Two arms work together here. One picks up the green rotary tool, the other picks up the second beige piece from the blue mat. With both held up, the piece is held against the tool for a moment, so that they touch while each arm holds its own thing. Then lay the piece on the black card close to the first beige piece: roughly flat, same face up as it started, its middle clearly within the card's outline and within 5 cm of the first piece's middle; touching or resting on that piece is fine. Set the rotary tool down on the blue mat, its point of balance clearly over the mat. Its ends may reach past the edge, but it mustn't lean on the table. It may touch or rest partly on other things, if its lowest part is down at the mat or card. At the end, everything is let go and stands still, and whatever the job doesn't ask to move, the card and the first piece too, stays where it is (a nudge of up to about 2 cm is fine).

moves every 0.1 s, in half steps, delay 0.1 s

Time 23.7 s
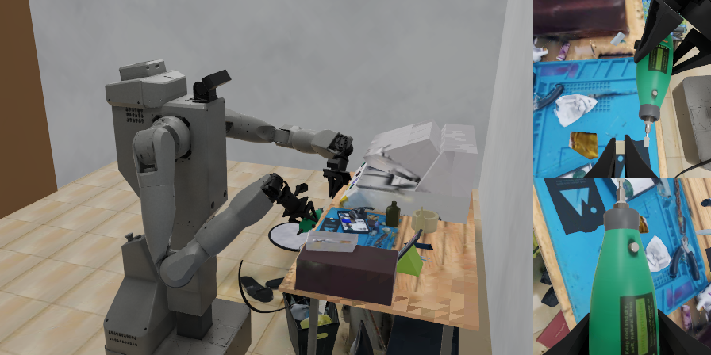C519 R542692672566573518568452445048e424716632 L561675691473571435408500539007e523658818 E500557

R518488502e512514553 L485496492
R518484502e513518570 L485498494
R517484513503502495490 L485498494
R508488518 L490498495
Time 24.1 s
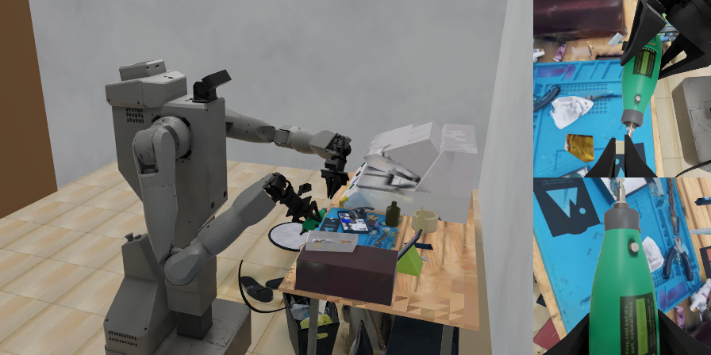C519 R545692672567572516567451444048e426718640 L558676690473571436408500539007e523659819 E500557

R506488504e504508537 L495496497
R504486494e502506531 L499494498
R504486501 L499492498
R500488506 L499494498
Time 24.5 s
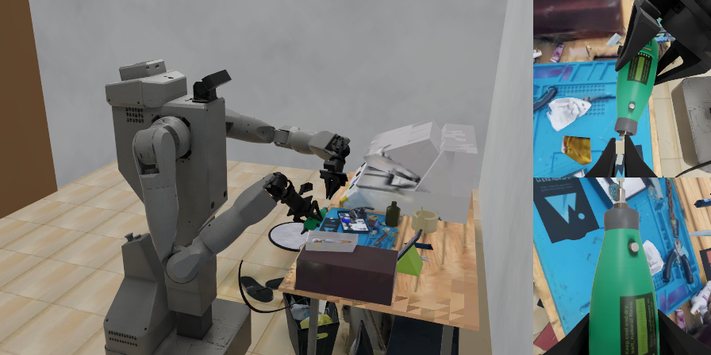C519 R546692673567572516566451444048e427720646 L557676690473571436408499539007e523659819 E500557

R501490502 L500494500
R503488495
R503492497
R501494497
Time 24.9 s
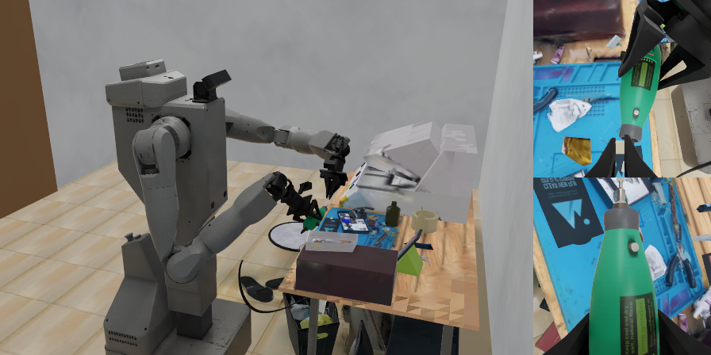C519 R546691674567572517567451444048e427720646 L557675690472571435408499539007e523659819 E500557

hold
hold
hold
hold
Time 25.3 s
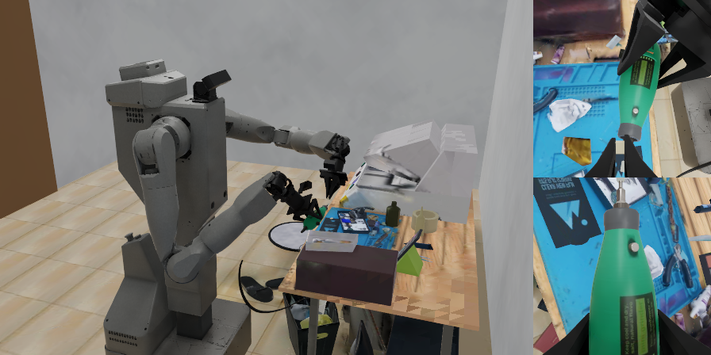C519 R546690674568571517566451444048e427720646 L557675690472571435408500539007e523659819 E500557

L497504497
L492508494
L492508494
L492512494
L492514494
L491512492
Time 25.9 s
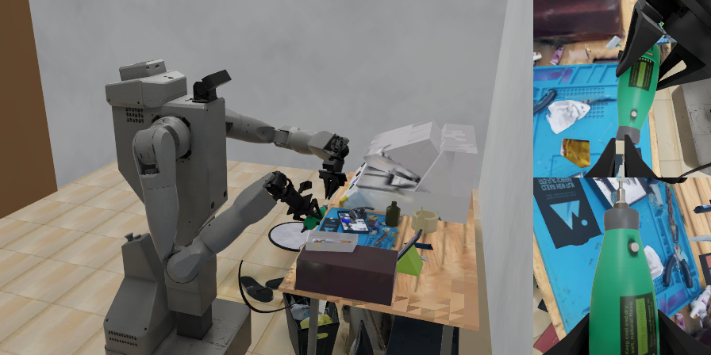C519 R546690674568571517566451444048e427720646 L556676689473571435408500538007e523659819 E500557

L489512493
L491514492
L492514494
L494516496
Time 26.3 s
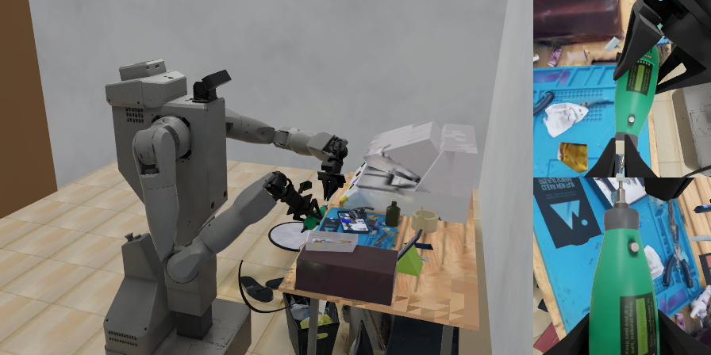C519 R546690674568571517566451444048e427720646 L555677688473571435408500538007e522660819 E500557

L495518497
L495518497
L497518497
L497516499e501494504
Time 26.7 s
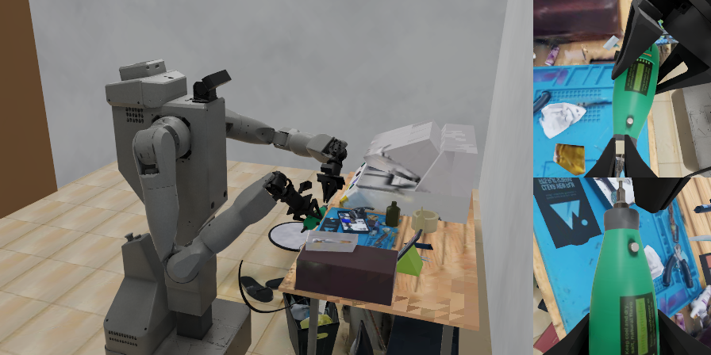C519 R546690674568571517566451444048e427720646 L555679688473571435408500538007e522661819 E500557

L499516498e499494504
L499514503
R502496499 L503510503
R502496499 L504514505
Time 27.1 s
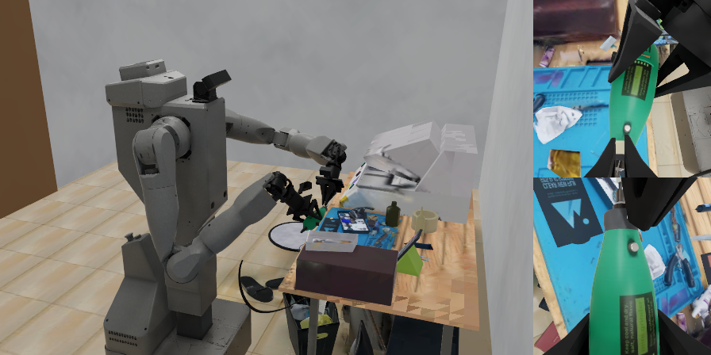C519 R546691674567572517567451444048e427720646 L553681686472570434408499539007e522661818 E500557

L504516505
L503518503
L501518504
L501522504
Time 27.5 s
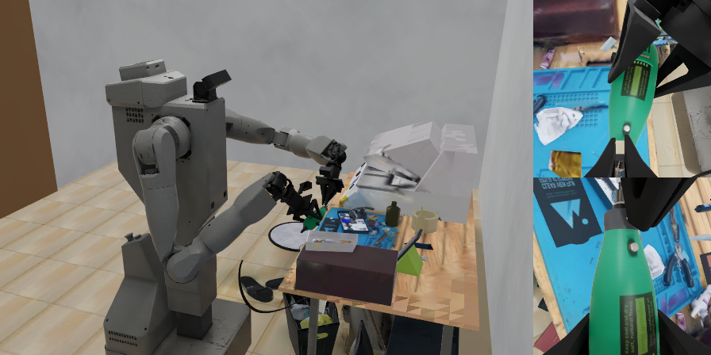C519 R546691673568572517567451444048e427720646 L553681686472570434408500539007e522661818 E500557

L500500500500500500500
L500500500
hold
L501506502
